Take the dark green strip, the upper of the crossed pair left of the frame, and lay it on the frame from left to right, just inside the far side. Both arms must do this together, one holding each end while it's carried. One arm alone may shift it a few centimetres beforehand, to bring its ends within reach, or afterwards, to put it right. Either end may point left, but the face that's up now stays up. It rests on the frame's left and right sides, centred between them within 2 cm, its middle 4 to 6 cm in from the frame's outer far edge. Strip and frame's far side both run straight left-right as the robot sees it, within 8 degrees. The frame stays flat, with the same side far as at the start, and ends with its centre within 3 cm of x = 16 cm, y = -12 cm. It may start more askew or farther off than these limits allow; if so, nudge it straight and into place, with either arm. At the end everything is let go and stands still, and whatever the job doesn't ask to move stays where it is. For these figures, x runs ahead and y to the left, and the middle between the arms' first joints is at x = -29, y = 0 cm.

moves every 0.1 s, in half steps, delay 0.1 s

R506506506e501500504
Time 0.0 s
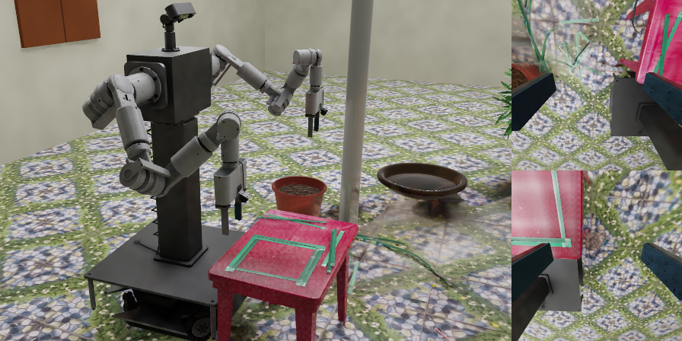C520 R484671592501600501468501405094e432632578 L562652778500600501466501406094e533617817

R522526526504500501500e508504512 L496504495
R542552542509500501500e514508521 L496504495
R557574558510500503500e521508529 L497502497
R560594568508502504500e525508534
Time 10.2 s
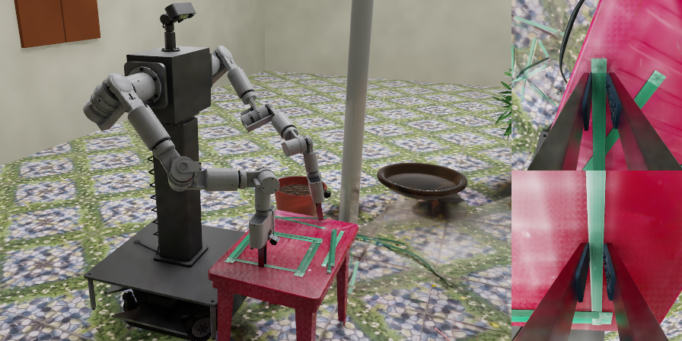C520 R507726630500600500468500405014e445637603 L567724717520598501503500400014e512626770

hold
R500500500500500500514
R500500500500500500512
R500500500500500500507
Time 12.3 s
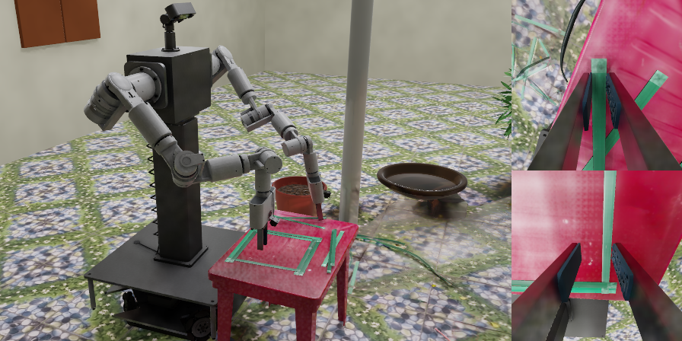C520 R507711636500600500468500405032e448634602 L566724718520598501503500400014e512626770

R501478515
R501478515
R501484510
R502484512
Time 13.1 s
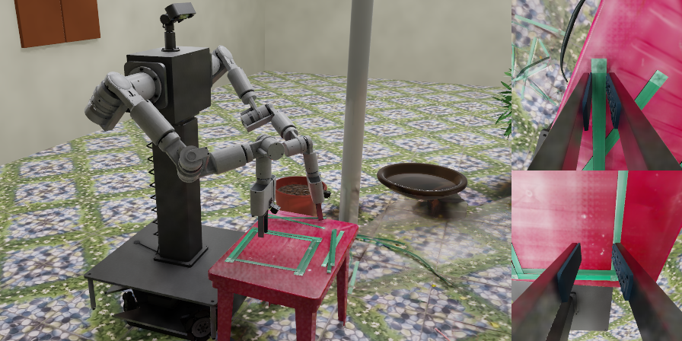C520 R507702642500600500468500405032e452631605 L566724718520598501503500400014e512626770

R500478519
R502480518
R502480518
R501488510
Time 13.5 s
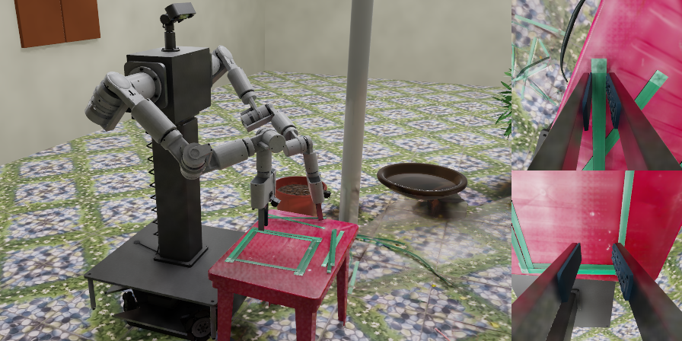C520 R508698646500600500469500405032e454629607 L566724718520598501503500400014e512626770

R501490510
R500488513
R501486515
R502488512
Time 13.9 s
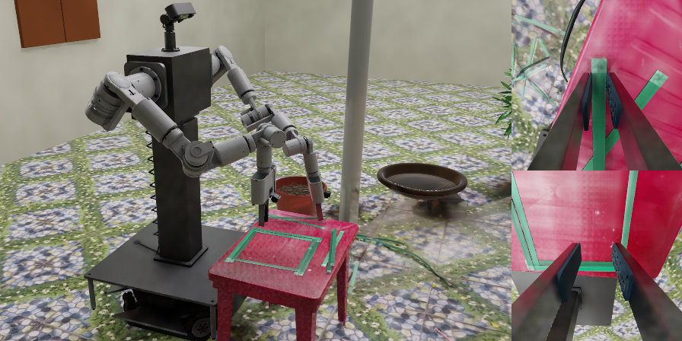C520 R508696648500600500469499405032e455628609 L566724718520598501503500400014e512626770

R502488512
R501490510
R501492510
R501492508
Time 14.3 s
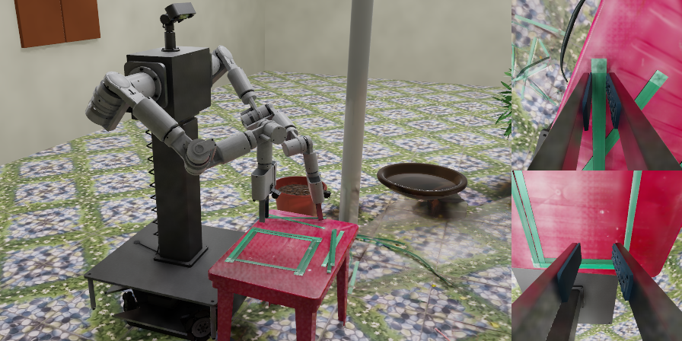C520 R508693651500600500469500405032e457627611 L566724718520598501503500400014e512626770

R500492506
R500494506
R500494506
R500494506
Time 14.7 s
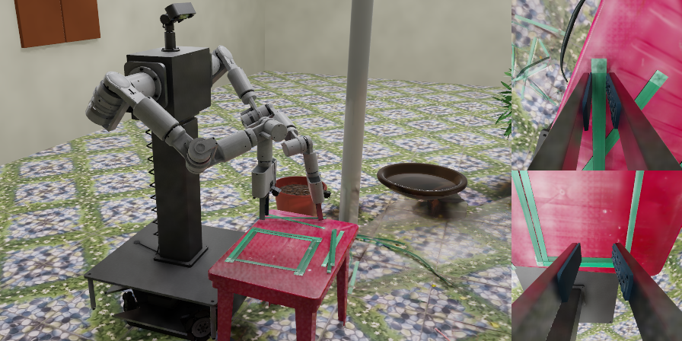C520 R508692652500600500469500405032e457627612 L566724718520598501503500400014e512626770

R500494506
R499496504
R499496504
R499496504
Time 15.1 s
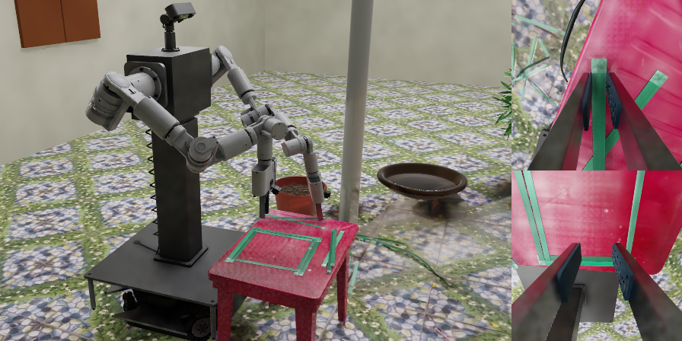C520 R508691653500600500469500405032e458626612 L566724718520598501503500400014e512626770

R501496504
R501496504
R499496504
R499498504
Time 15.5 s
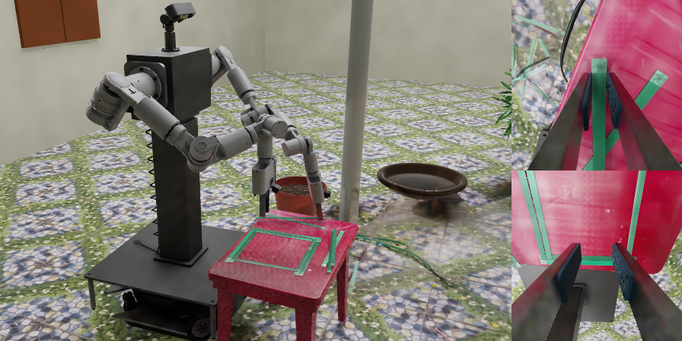C520 R509690654500600500469500405032e458626613 L566724718520598501503500400014e512626770

R501498504
R501496502
R499496503
R499496504
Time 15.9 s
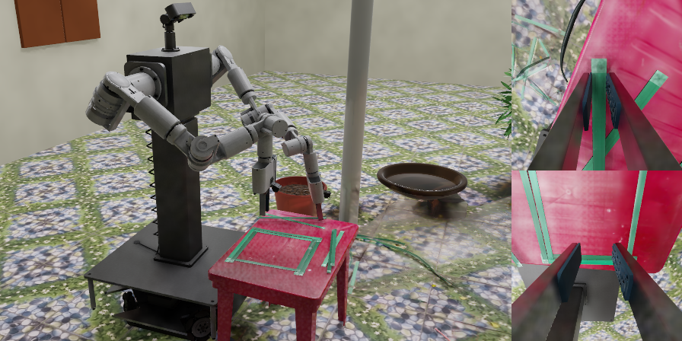C520 R509689655500600500469500405032e459625613 L566724718520598501503500400014e512626770

R501496504
hold
hold
hold
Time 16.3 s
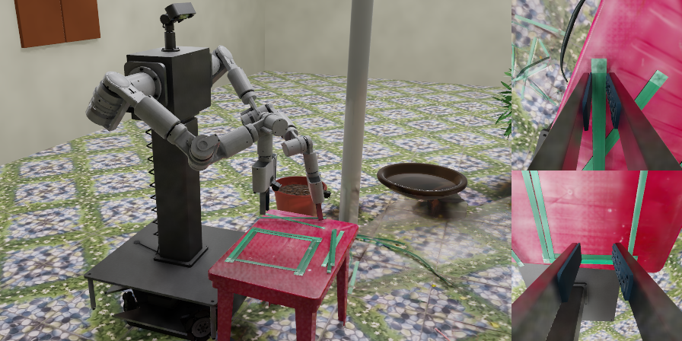C520 R509688655500600500469500405032e459625614 L566724718520598501503500400014e512626770

hold
R501508502e497504503
R503528508496500495500e493514511
R506552517490500491500e487526524
R509570525487498488500e481536536
R510582539485494482500e474546545
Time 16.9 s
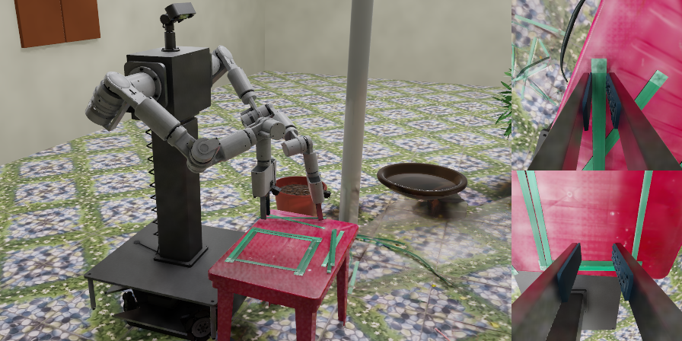C520 R510696658505600495469497405032e457629618 L566724718520598501503500400014e512626770

R510588552485492476500e467550552
R511582566486488473500e461552558
R510572581489482470500e457550564
R508554601492478467500e452546563
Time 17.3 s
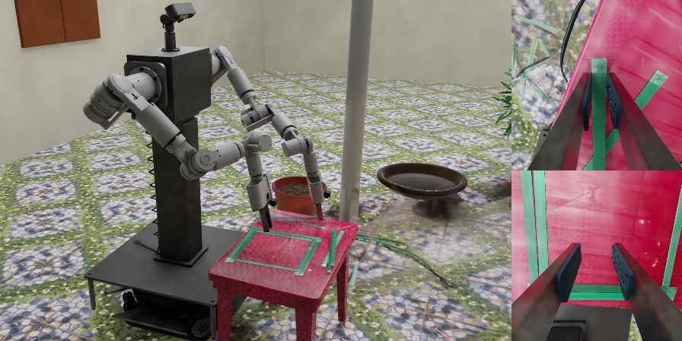C520 R513713669524596486475492404032e450639629 L566724718520598501503500400014e512626770

R506536612496476465500e452540563
R503518622500474464500e451534560
R497500624503476467500e454526555
R495488618505476471500e458520551
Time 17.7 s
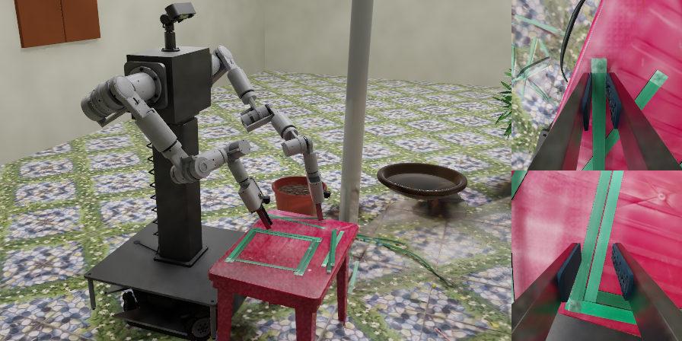C520 R514720694551586490490495401032e440647642 L566724718520598501503500400014e512626770

R492482605507478476500e465514540
R492482579506484481500e474510528
R493488547502492489500e485504518
R498494518e494500508
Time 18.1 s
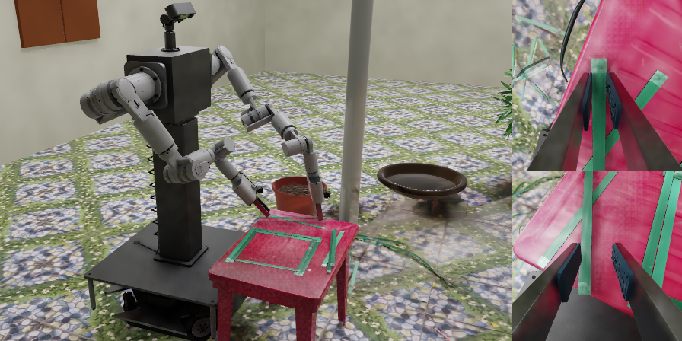C520 R513717713565576502504499400032e433650650 L566724718520598501503500400014e512626770

hold
hold
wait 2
R499510503
R499516504
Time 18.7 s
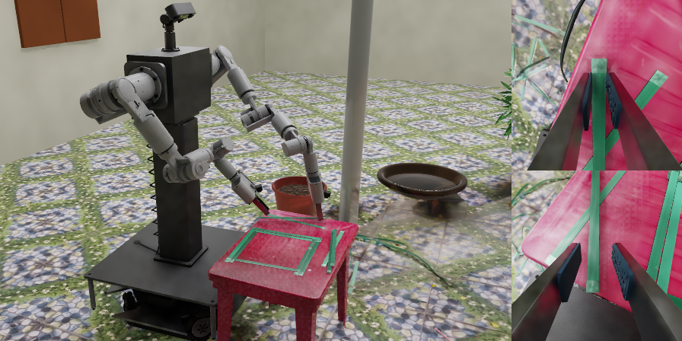C520 R513717715566575502504499400032e433650651 L566724718520598501503500400014e512626770

R499516504
R499514504
R499512504
R501508502
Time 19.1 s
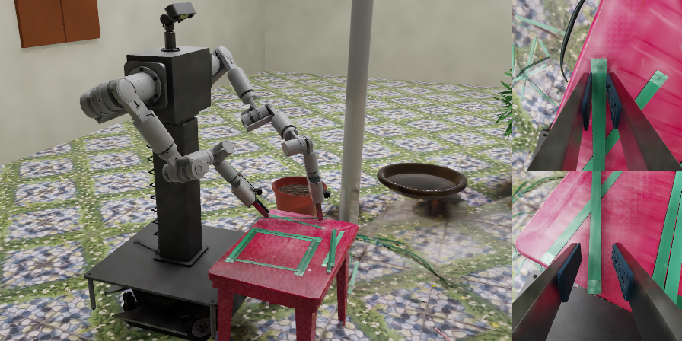C520 R513720716566575502504499400032e432650652 L566724718520598501503500400014e512626770

R500508500
R498508501e487506505
R500510500e485508505
R500510500
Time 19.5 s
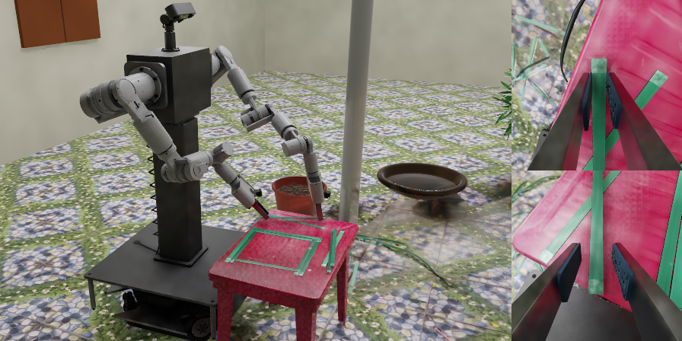C520 R512722716566575502504499400032e431651653 L566724718520598501503500400014e512626770

R500506500
R500506500
R500504500500500500476
R500500500500500500476
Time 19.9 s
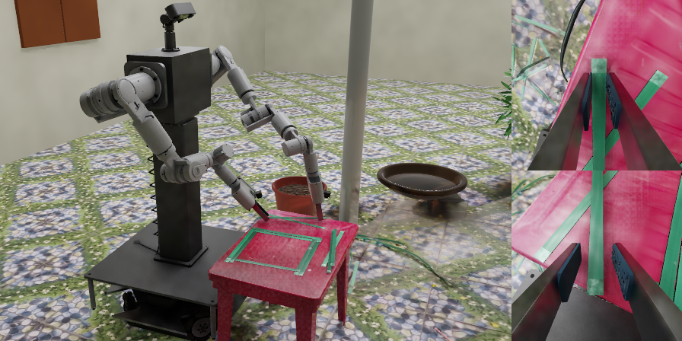C520 R512723716566575502504499400027e430651654 L566724718520598501503500400014e512626770

R501498502502500499486
R500500500500500500495
R500502500500500500495
R501500502500500500495
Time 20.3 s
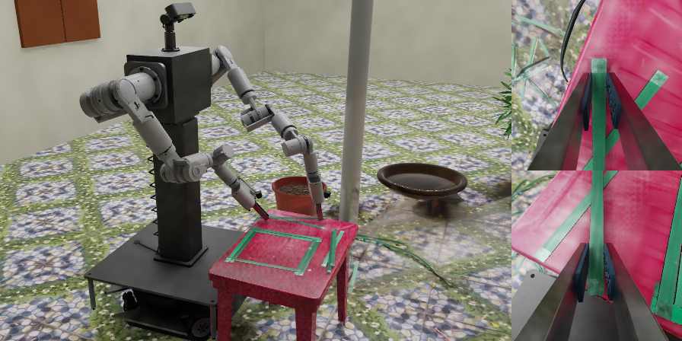C520 R512723716566575502504499400014e430651654 L566724718520598501503501400014e512626770

R500494500 L500494500
R500490500 L500490500
R500486500 L501486502
R500480500 L500480500
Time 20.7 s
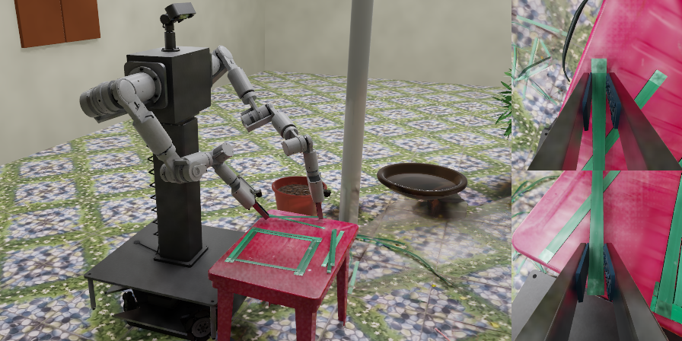C520 R512722717566575502504499400014e430651654 L566723718520598501503501400014e513627771

R500488500 L500488500
hold
hold
hold
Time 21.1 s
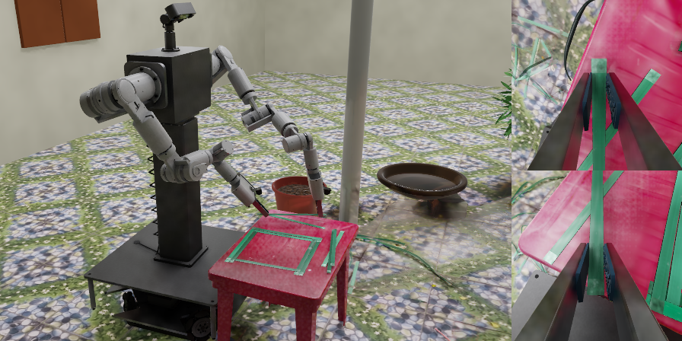C520 R512720717566576502504499400014e430651653 L566721718520598501503501400014e513627772

R499500490500494500490 L497500499498494501504
R496500478498488501490 L497500497496488501500
R498502471496488499504 L497500497496486501490
R498502471496488499500 L495500498496486501504
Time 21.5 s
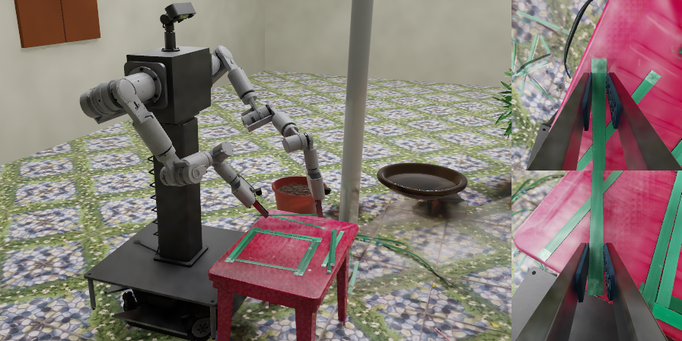C520 R512720714565576505509498400014e431652648 L566721718519598501509499400014e513627772

R498500471497486499490 L495500498496486501500
R498502477498490501490 L497500497498490501490
R498504475498492501504 L497500497498492501504
R499500473497490499500 L494500496496490501500e508496506
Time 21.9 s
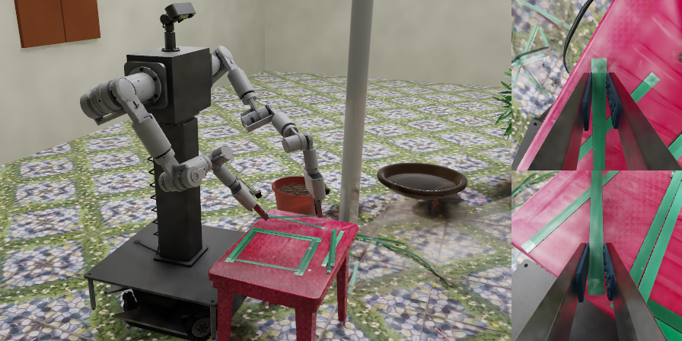C520 R512720708565576509518497402014e431653638 L565721718518598501518497402014e513628772

R501500472496488499490 L494502496496488501490e509496507
R501500472496486499490 L494500496496488501504
R500502470497486499504 L496500495496488501500
R501502478497492499500e496502470 L497500497496490501490
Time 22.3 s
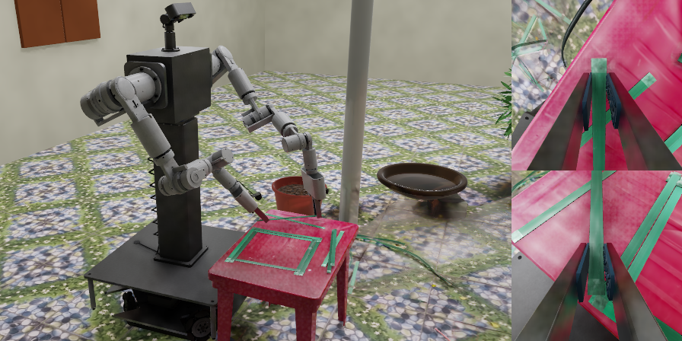C520 R512720703564575513527494404014e433653630 L564721717517599499527495404014e514628773

R501502478497492499490e495500474 L497500497496492501490
R501502474497490499490 L494502496497490503504
R502502470496488499504 L493500492496488501500
R501500472496488499500 L493498492496488501500
